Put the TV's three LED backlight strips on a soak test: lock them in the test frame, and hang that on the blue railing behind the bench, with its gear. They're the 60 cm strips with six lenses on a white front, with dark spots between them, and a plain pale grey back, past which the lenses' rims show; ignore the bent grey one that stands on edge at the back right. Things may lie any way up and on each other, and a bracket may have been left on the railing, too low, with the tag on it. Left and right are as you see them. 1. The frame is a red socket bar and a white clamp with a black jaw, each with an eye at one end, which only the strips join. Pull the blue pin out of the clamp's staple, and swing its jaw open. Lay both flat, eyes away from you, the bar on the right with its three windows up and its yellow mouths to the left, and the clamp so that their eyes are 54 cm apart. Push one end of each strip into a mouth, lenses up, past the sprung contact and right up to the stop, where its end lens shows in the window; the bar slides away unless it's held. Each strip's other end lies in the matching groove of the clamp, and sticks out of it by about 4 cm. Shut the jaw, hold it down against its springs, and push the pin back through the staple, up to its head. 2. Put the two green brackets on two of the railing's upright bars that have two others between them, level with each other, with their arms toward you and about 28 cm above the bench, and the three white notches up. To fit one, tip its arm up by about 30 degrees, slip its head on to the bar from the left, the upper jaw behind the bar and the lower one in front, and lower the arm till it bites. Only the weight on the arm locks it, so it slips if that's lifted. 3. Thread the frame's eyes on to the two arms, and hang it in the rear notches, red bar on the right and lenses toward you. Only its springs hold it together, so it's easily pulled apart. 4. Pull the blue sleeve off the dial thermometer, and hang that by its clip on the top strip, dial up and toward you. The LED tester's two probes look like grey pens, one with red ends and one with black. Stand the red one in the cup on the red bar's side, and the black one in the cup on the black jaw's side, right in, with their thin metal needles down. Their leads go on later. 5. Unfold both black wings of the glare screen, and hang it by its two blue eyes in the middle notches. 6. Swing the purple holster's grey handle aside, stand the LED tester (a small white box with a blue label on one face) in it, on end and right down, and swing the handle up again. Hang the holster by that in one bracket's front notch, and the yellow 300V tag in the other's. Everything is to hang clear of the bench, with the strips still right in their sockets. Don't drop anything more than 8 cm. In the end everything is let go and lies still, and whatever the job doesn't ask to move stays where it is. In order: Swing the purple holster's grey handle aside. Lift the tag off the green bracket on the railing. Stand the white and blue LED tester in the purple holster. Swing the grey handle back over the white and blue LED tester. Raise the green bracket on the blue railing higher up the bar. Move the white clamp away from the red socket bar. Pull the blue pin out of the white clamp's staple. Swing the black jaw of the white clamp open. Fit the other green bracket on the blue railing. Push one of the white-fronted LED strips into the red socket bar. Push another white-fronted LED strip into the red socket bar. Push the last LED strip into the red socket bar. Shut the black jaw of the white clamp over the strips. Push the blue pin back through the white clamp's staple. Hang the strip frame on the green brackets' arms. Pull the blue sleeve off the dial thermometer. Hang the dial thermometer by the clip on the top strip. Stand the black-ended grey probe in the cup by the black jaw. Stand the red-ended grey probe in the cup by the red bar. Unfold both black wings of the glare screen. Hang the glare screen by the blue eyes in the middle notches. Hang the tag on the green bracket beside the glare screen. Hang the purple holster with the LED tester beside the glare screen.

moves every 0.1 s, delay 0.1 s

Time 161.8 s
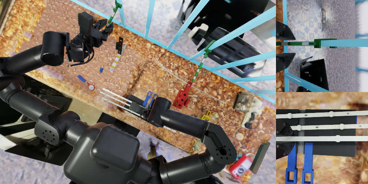C591 R514735212500600500543500590011e572626192 L459675331540558571587500451029e357645255

R501485507 L503495496499505500500
R501486508 L503497496498504500500
R501486508 L503496496498504500500
R501486508 L504496495498505501500
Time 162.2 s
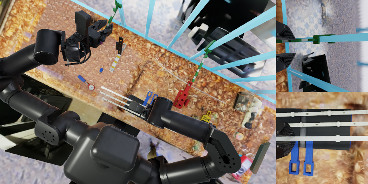C591 R514730214500600500542500591011e572621191 L460674329543559568584499446029e356644254

R501486508 L504495495498504501500
R502488507 L504495496499504500500
R501488508501500501491 L504497496499504500500
R501487509502500502491 L503498496499504500500
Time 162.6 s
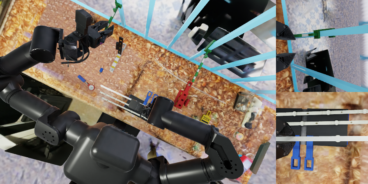C591 R514725216499600500542501591011e572618189 L462673327547562563580499441029e357643255

R501486510 L504498495499505500500
R501487509502500502491 L504499495498505500500
R501487510 L504499496498504500500
R501487510501501502491e500490491 L504498496499504500500
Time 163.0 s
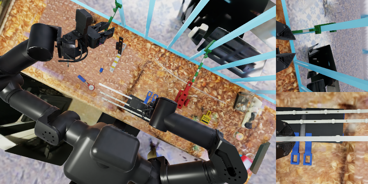C591 R514719219496600501542500591011e573616186 L463673325551564558576497435029e357643255

R501487511502500502491e500489491 L504498495499505500500
R502489510 L503498496499504500500
R501489508502500503491 L503499496499504500500
R500488510502501504491 L504500494498505500500
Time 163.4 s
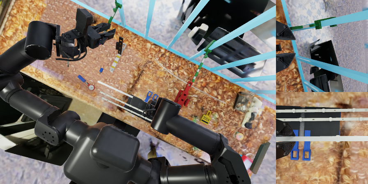C591 R514715223493600503542500591011e574614182 L465673322555565553572496431029e358642256

R500488511503501505491 L504500494498506500500
R500488511503500505491 L505499495499506500500
R500488510503500505491 L504499495499505499500
R499488509503500505491 L505499494499505499500
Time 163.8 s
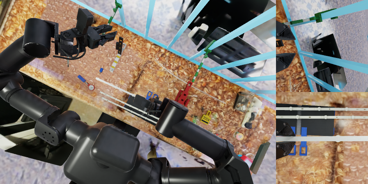C591 R514710226487599506542500591011e576614178 L467673320558566547566494425029e358642256

R499491507502501504491 L503500496499504500500
R500491508503501505491 L504500495499505500500
R500490511503500506491 L505500493499507499500
R500489511503500507491 L505500492499508498500
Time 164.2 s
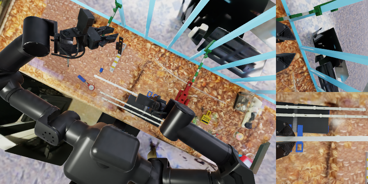C591 R514706230479597511543499590011e579616172 L469674317563567540559492420029e358641257

R499490510504501507491 L505501493498507499500
R500490510504501507491 L505501493498506499500
R499490510503500507491 L507501492499508498500
R499490510504500508491 L506502491499509498500
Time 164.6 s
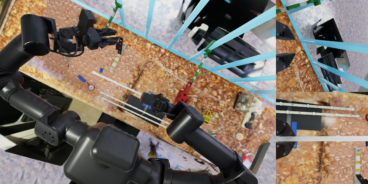C591 R513702234470594515543499590011e582619167 L471674314568566532551489415029e359641257

R500490512504501508491 L505503490498508498500
R501490511503501508491 L506504490498508498500
R501493508502501506491 L504503494499505499500
R501494508503501507491 L505503493499506498500
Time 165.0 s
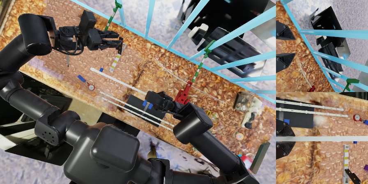C591 R513697238460589520543499590011e585623161 L473675310573565522540486409029e358642257

R499492510504500508491 L507503490499509497500
R501491511504501509491 L507505488499510496500
R501493510504501508491 L507505489499508497500
R501493510504501508491 L507506489499507497500
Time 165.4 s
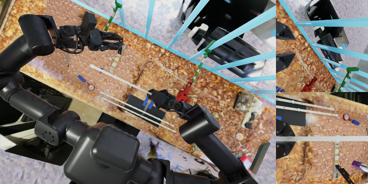C591 R512694242451583525543499590011e586626156 L476675306578561513528484405029e358642256

R500493510503501509491 L508504488499509495500
R501492511504501510491 L508506487499510495500
R502494510503501508491 L506506489499507496500
R502496509503501508491 L506506488499507496500
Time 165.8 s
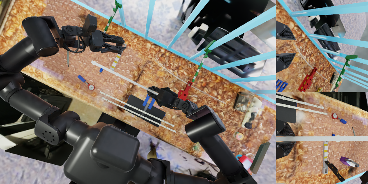C591 R512689246440574530544499590011e587631152 L480677301583556502514482403029e358644256

R501495510504501509491 L507505488500509495500
R502495510503501510491 L508506487499509495500
R502496508502501508491 L506506488499507496500
R502496508503501508491 L506506489500507495500
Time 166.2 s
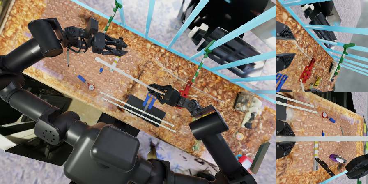C591 R512686250431564534544499590011e588635150 L483678297586550492501481402029e358645256

R501495509504500509491 L508506488500508494500
R502496510503501509491 L508508487499508494500
R501497509503501508491 L507507489499507494500
R501496508503501508491 L507507489500506494500
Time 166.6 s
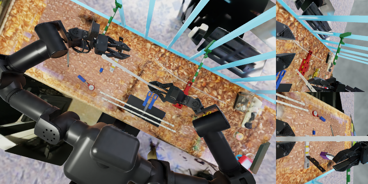C591 R512683254424553538544498590011e588638149 L486679292589541482489482402029e358646256

R501497508503501509491 L507507488500506494500
R501497509503500509491 L508507487500507493500
R501498508502500508491 L507507488500507494500
R501497508503501508491 L507508488499506494500
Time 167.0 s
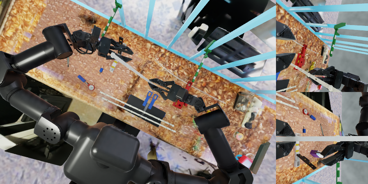C591 R512680257419543541544499590011e589641149 L489680288591533475479485403029e359647257

R500497508503501509491 L508506488500506493500
R501498509503500509491 L508508487500506493500
R500498509503500509491 L508508488500506493500
R500498508503500509491 L508508488500506493500
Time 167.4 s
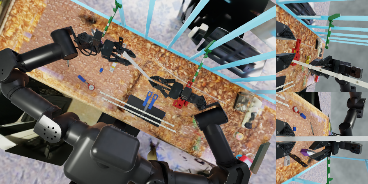C591 R512677260415530543545499590011e589644151 L493681284592524468470488405029e361648260

R500499507502500508491 L508508488500505493500e507512507
R500500507502500507491 L507507488500504494500e507513505
R500499506502500506491 L506510488498504495500
R500500506501500506491 L505510489499504495500
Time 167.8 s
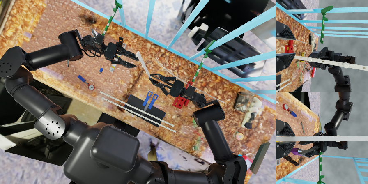C591 R512675263412517544544499590011e589648153 L496682279591514462462493408029e365651263

R500501504501500504491 L504505493500502497500
R500501503501500503491 L503504494499501498500
R500500503501501503491 L504502494500502497500
R500500503501501503491 L505503493500502497500
